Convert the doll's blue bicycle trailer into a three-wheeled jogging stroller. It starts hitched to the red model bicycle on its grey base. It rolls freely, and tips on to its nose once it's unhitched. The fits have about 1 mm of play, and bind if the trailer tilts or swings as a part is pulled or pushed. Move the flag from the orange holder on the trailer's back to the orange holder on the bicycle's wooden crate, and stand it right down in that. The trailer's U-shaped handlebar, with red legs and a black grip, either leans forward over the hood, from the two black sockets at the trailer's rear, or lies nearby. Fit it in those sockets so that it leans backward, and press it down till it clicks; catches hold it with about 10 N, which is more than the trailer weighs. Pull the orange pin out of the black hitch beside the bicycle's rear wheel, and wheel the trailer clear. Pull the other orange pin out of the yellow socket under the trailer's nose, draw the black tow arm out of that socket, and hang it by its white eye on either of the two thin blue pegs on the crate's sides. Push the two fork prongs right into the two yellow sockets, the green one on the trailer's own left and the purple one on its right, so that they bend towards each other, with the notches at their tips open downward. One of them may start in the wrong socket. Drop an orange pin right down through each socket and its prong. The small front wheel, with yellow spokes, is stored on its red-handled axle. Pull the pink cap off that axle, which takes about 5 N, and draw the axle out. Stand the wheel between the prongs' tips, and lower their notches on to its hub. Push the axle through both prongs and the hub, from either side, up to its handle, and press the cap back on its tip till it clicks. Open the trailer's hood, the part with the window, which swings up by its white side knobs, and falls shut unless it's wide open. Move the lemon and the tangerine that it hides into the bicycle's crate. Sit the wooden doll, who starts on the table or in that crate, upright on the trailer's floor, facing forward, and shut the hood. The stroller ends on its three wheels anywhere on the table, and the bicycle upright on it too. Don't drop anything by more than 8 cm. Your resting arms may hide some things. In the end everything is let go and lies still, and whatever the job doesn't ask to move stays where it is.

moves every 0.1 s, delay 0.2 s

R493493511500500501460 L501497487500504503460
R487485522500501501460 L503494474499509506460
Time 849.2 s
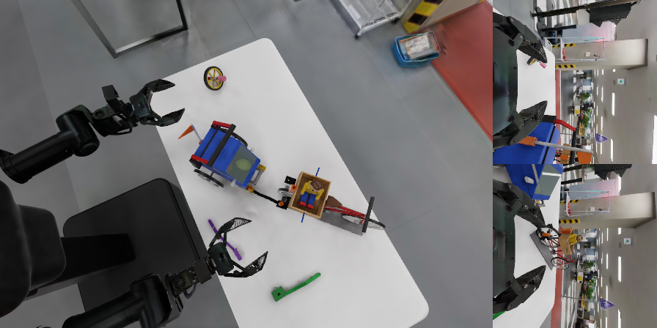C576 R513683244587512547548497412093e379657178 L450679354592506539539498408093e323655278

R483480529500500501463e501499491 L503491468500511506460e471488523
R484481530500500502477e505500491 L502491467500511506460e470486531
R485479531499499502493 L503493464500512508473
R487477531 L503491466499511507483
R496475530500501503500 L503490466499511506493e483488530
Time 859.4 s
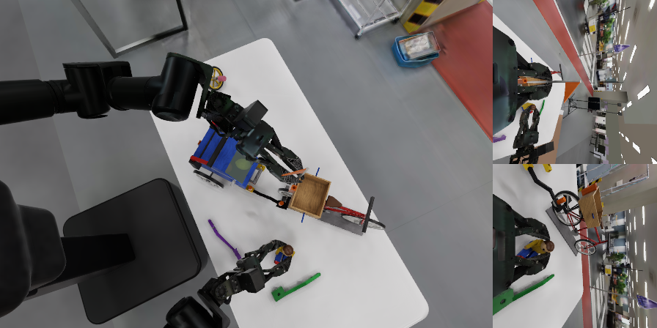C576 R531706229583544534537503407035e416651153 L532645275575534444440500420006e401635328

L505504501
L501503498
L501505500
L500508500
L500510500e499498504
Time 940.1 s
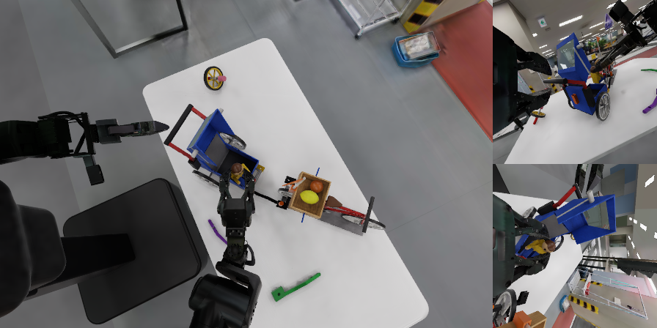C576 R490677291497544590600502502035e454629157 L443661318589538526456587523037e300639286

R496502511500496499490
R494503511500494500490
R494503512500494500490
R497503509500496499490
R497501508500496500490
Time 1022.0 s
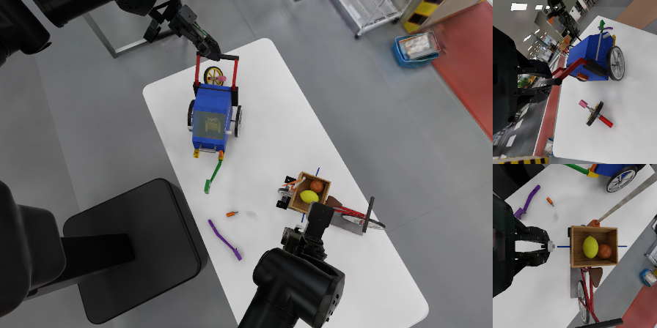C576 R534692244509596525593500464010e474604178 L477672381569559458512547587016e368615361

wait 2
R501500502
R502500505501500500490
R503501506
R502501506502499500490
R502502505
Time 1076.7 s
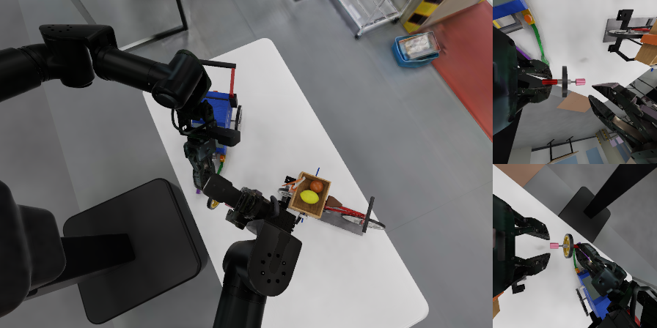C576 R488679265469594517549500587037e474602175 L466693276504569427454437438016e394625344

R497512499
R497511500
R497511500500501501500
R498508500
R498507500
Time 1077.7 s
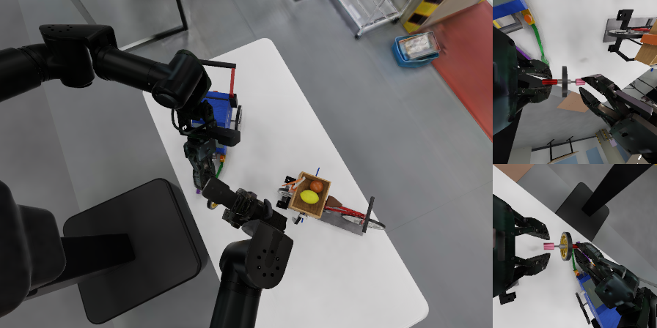C576 R485688265468593519550500586037e473606176 L466693276504569427454437438016e394625344

hold
hold
hold
R500501500500500499462
R500501500500500500462
R500500500500500500472
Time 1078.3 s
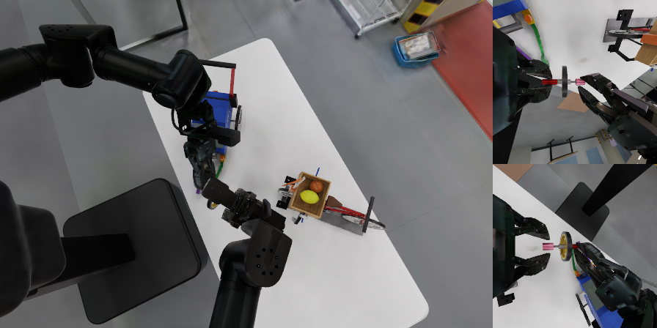C576 R484690265468593519550500586032e473607176 L466693276504569427454437438016e394625344

R501500499500500500479
R500500499500500500479
R500500500500500500479
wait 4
R503499498
R506499496
R512498493
R516497491
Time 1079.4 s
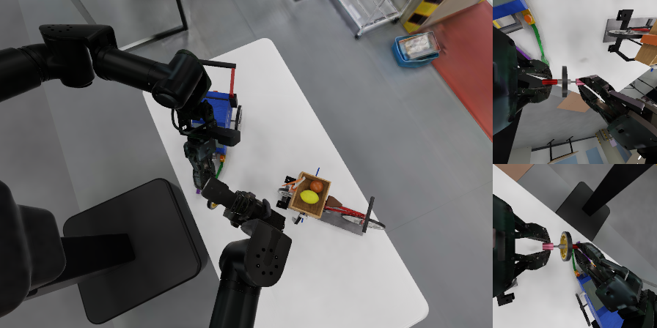C576 R485690265468593519550499587021e473607176 L466693276504569427454437438016e394625344

R514498492 L499501501
R511497495
R509497496
R510497496
R509497496
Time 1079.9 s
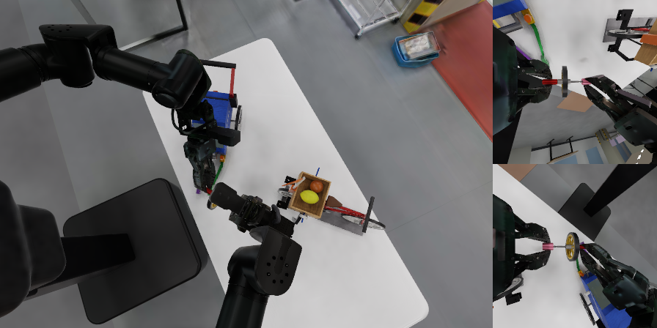C576 R489690262468593519550500587021e473606175 L466693276504568427454437438016e394625344

R509496496
R509496496
R509497496
R506497498
R503497499
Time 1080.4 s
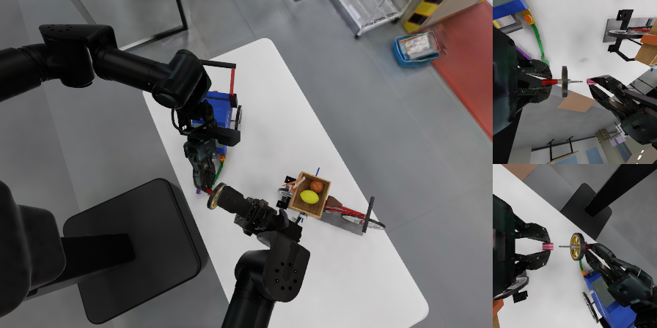C576 R493689260468593519550500587021e473606175 L466693276504568427454437438016e394625344

R502497500
R501498500
R501498501
R501498501
R501498500
R501498501
R501498501
R501498501
R501498501
R501498501
R501498500
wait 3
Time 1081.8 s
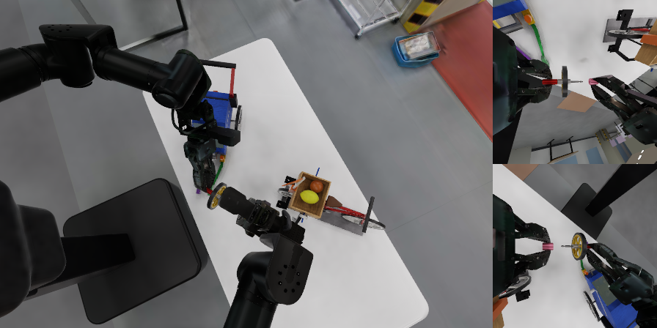C576 R494689260468593519550500587021e473606175 L466693276504568427454437438016e394625344

R495513499501502502490
R489527499502504504490
R484537496502505506490
R488525496501503504490
R489525496501503504490
R487530499503505505490
R484537496502505506490
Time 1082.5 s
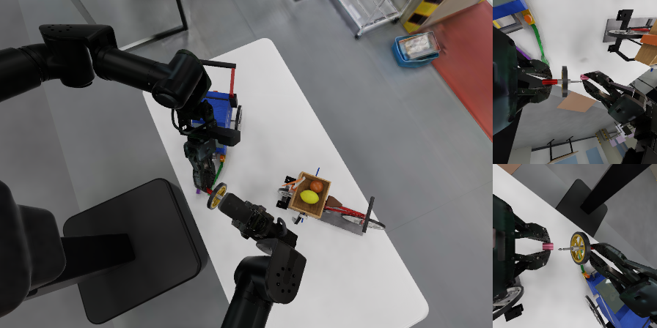C576 R490699260464590525555499583021e471611174 L466693276504568427454437438016e394625344

R488525496501503504490
R492521498
R495521500501501501490
R495522498
R496519497499501501490
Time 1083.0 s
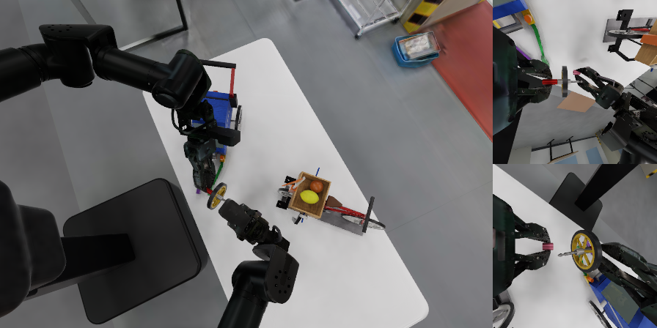C576 R486711259461587530560499580021e469617174 L466693276504568427454437438016e394625344

R496515499
R496511500e495509503
R497509499e496509502
R498508500
R498509500
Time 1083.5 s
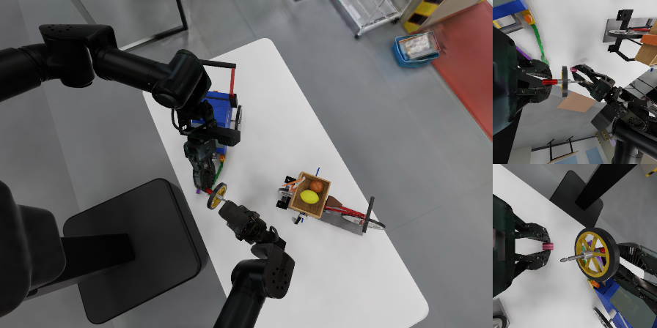C576 R485718259461587530561500579021e468621177 L466693276504568427454437438016e394625344

R498510500
R498510499
R499507499
R498504499
R498503500
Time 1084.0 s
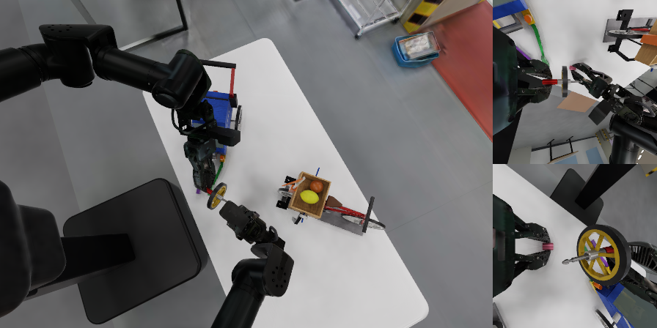C576 R485722259460587530561500579021e467623179 L466693276504568427454437438016e394625344

R498503499
R498502499
R498502499
R498502499
R498502499
R498502499
R499502499
R499503498
R499502498
R499502499
R499502499
R499502499
R498502499
R498502499
R498502499
R499502499
R499502499
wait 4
R499501500500500501514
R499501500500500501513
R499501500500500500511
R500498501501500500505
hold
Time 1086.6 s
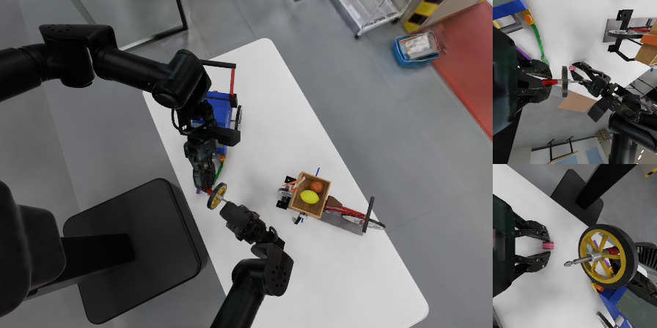C576 R484723259460586530561501579030e466624179 L466693276504568427454437438016e394625344

hold
hold
R505484497
R509470494
R508463496504505499500
R501463499508510499500
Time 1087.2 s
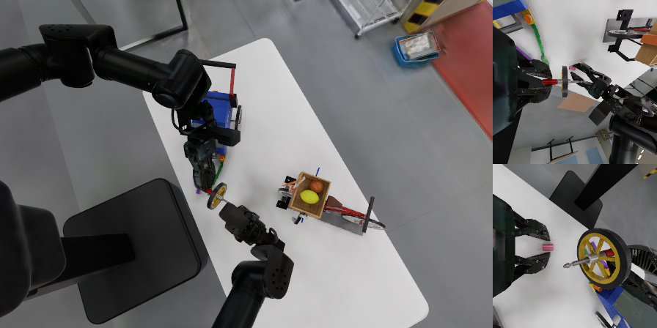C576 R484720257459586530561501579032e466623176 L466693276504568427454437438016e394625344

R494474498510513500500
R489485499511513501500
R486491498510513502500
R487491498510514501500
R488491499511514501500
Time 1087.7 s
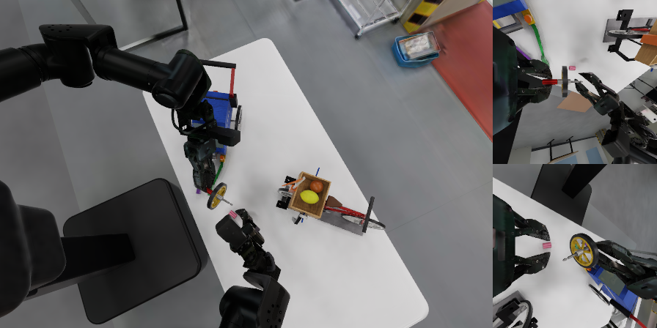C576 R484706257468580551576489564032e463617158 L466693276504568427454437438016e394625344

R486492498511513501500
R486492498510513501500
R486491498510513502500
R486491498511514502500
R487492498510514501500
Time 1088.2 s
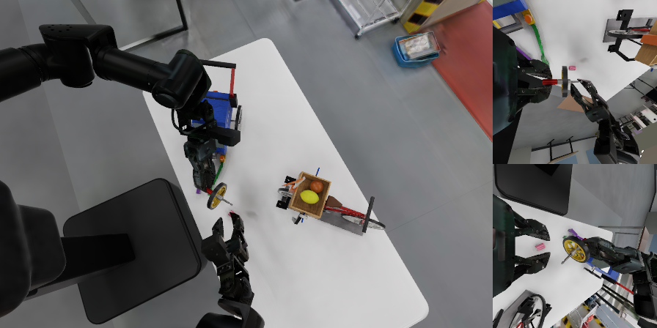C576 R480701257485567573590479538032e455614144 L466693276504568427454437438016e394625344

R485493497510513502500
R486492498511513502500e483501486
R486494497510514502500
R486493498510514502500
R485493499510513502500
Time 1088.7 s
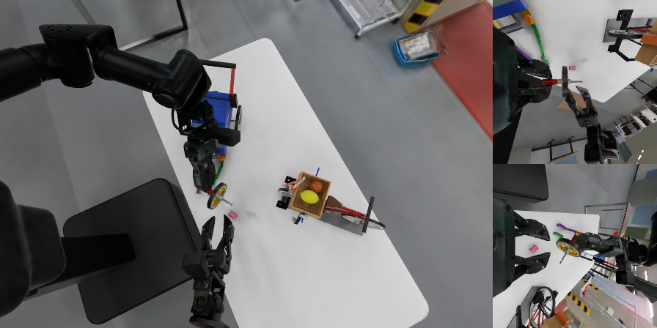C576 R476697257503552585596475512032e448613136 L466693276504568427454437438016e394625344

R485494498510513502500
R485493498511513501500
R485494498511513501500
R484494499510513502500
R485494499510514502500
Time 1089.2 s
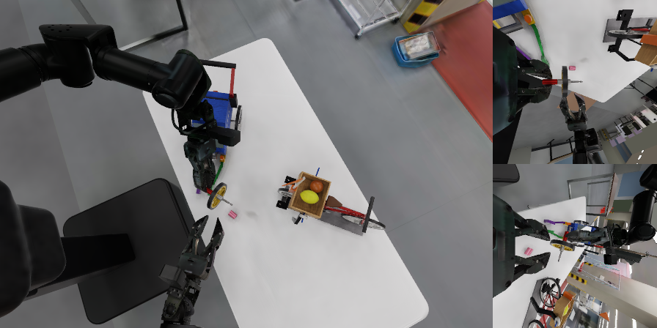C576 R471691256529532590595477478032e441616132 L466693276504568427454437438016e394625344

R485493500511513502500
R485494500511513502500
R491498500506508501500
R494501501
hold
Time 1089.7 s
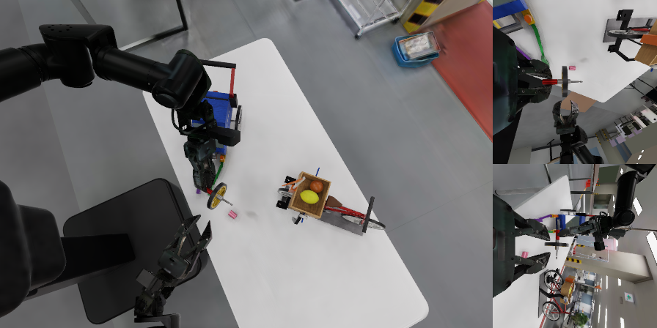C576 R466687255550516585586485452032e436624134 L466693276504568427454437438016e394625344

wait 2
R504502508500500501500
R507504514
R508502516501501501500
R506501511
R505500509
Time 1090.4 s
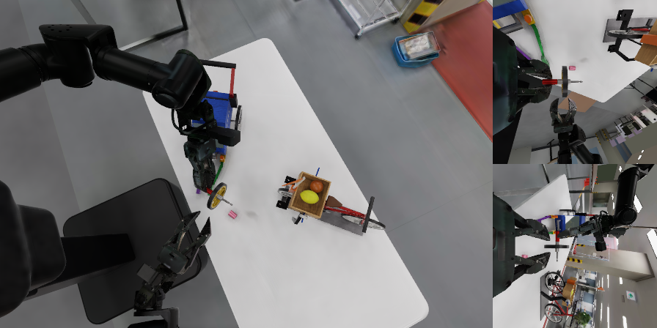C576 R467688258551517584586487451032e436627136 L466693276504568427454437438016e394625344

R505500508
R505500508
R505501507
R505501507
R505500508
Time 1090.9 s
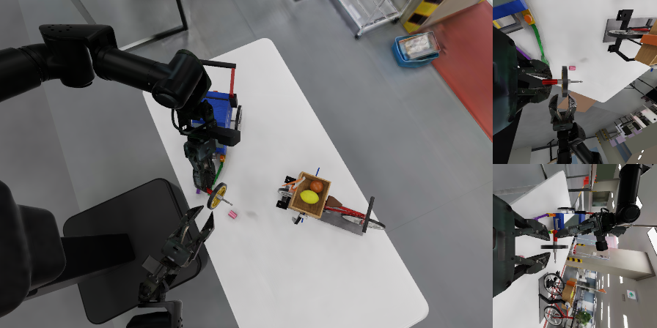C576 R468689262551517584586487450032e436630138 L466693276504568427454437438016e394625344

R504499505
R502499503
hold
hold
hold
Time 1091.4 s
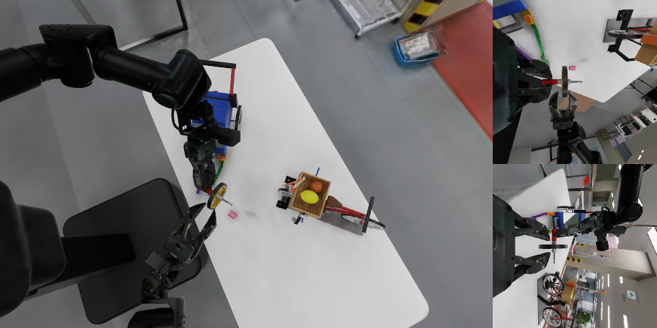C576 R470689264552517584586487450032e437631140 L466693276504568427454437438016e394625344

hold
R501499500501500500467
R501500500501500500467
R500500500500500500476
R499500500500500500489
R499500500500500500488
R500500500500500500488
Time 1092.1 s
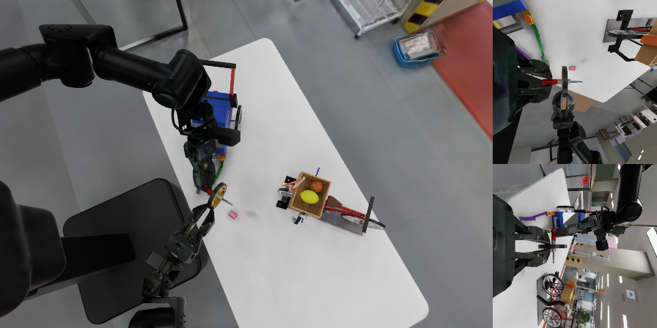C576 R470689264552516584586488450012e437631140 L466693276504569427454437438016e394625345

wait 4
L496501502
L492501504
L485502508
L481503510
L479504511
L478504511
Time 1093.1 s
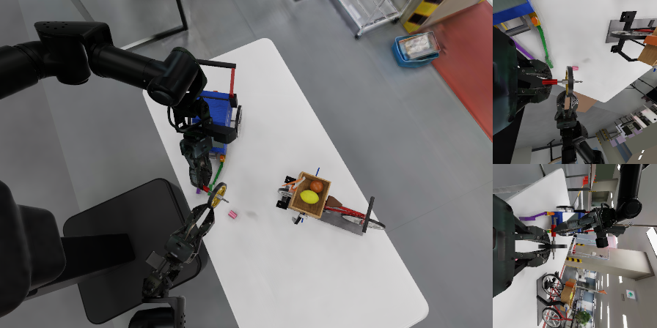C576 R470689264551516584586488450012e437631140 L462694279504569427454437438016e390625347

L480504510
L483503508
L486502506
L491501503
L492501503
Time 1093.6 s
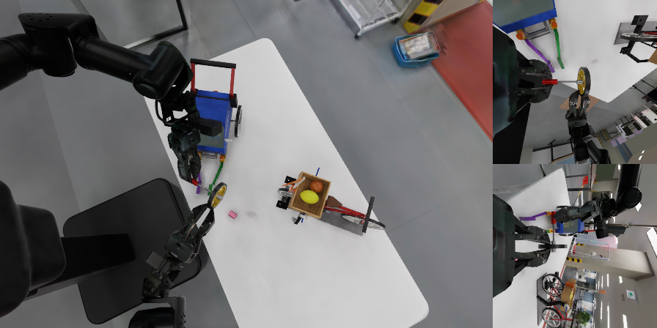C576 R470689264551516584586487450012e437631140 L453695284504569428454437437016e382624352

L492501503
L492502503
L493502502
L492501503
L492501504
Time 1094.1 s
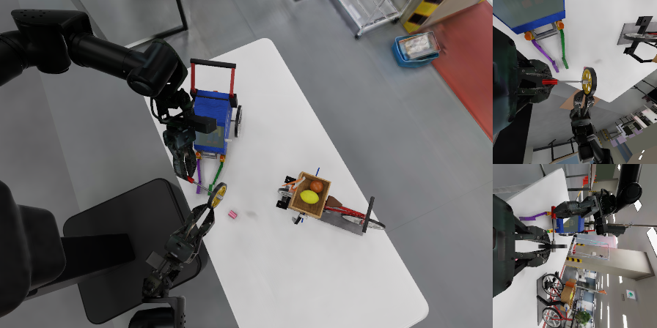C576 R470689264552516584586487450012e437631140 L450696286504569427454437437016e378624354

L494501502
L497501500
hold
hold
hold
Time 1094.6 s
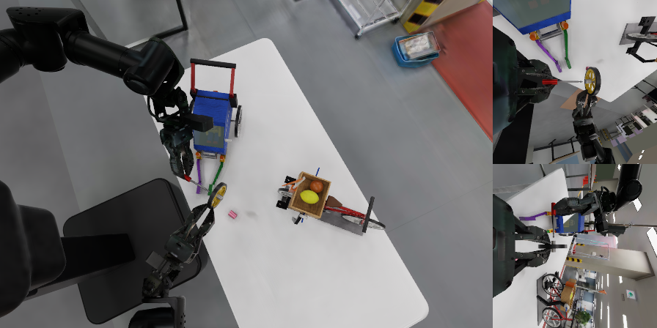C576 R470689264552516584586487450012e437631140 L447696287504569427454437438016e376623355

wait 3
R494499488499499501490 L493499513501499500490
R488498476 L486498527502499499490
R484498472499498501490 L484498533503498499490
R484504479497495503490 L483497531503498500490
R485509485495493504490 L483497531502498500490
R487509487495493504490 L484497532502498499490
R488510491495492505490 L483498532502498500490
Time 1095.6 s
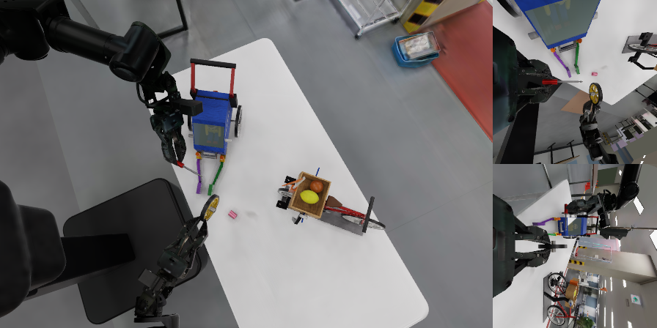C576 R464690254547521586588489455012e436624134 L440695300507571430455439434016e366618360

R491510494494492505490 L482498532503498500490
R493509496495492504490 L482498531503497500490
R493509497495492504490 L482498531502497500490
R493511497494493504490 L482498532502498499490
R493510498495493504490 L483499532503498499490
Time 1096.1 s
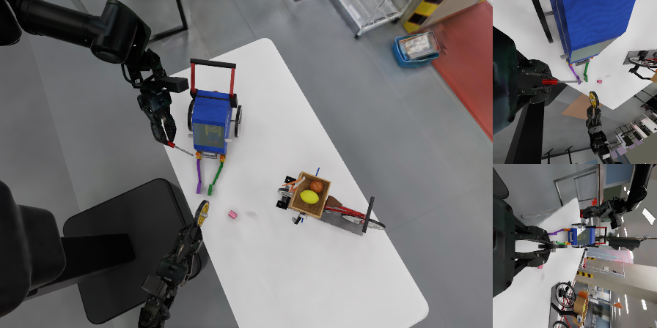C576 R458696250531533589595493469012e437618131 L432693317511574433457443430016e354610364

R496512505495492505490 L483501532504497500490
R500515511495492504490 L484503532504497500490
R502513516496492503490 L484504532504497500490
R502506510498496502490 L485508533505495500490
R504499505 L486511534506495500490
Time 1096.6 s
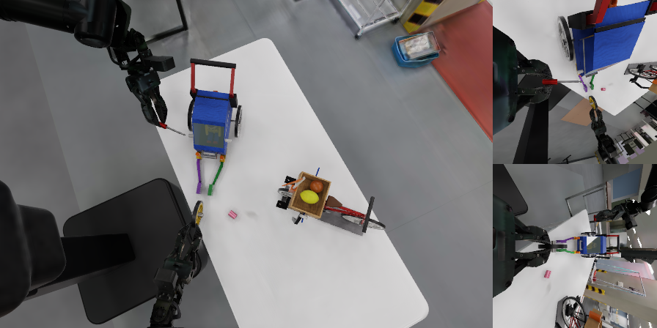C576 R455704251515545588599500483012e439617131 L425692333515577438459448425016e345603365

R502498502 L486512534507495500490
R501498502 L488514534508494499490
R501498502 L489516534508494499490
R501498502 L489517532507494500490
R501498502 L493518532509494500490
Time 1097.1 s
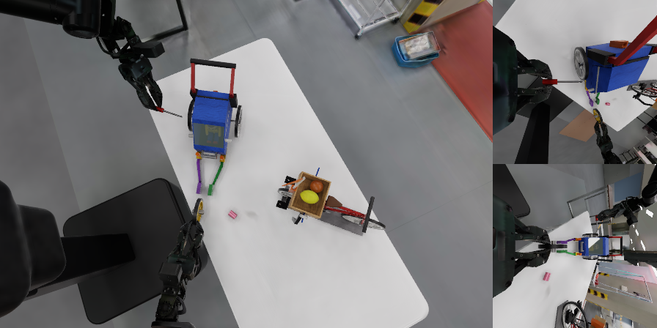C576 R455705253513546588599501485012e440618133 L419697350522584450465459416016e338598365

R501498502 L496519533510493499490
L497517529509494499490
L507516526510494500490
L519516523512494500490
L522511515510495499490
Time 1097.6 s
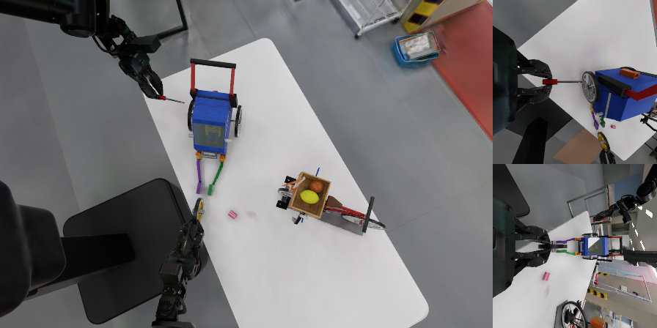C576 R456705253513546588599501485012e440618133 L418706367528590467474474407016e337598364

L526507511509496498490e511520498
L532508511510495499490e516525498
L533509506508495499490
L520505502505498499490
L513508504503499499490
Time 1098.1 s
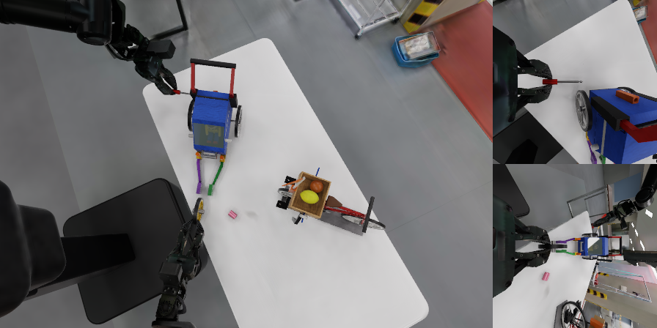C576 R456705253513546588599501485012e440618133 L429711375531594487482492402016e342605364

L509515504503499500490
L508516501
L506513500501499500490
L504511502
L502507501
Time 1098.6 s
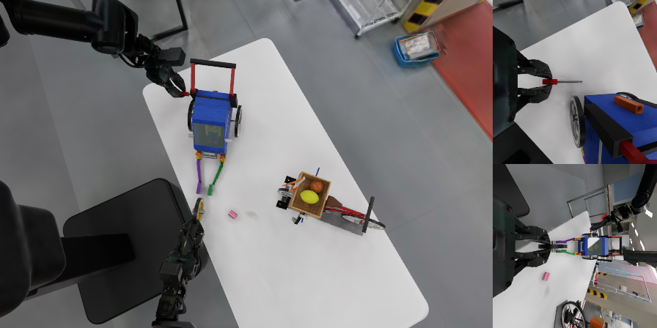C576 R456705253513546588599501485012e440618133 L436717376532594494485499401016e348612363

L500507500
L500508499
L499510499
L499510499
L499509499
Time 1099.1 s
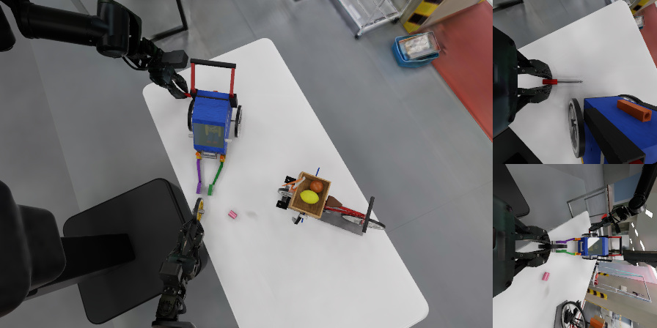C576 R456705253513546588599501485012e440618133 L437720376533594495485500401016e350614362

L499506499
L499503499
L499502499
L499502499
hold
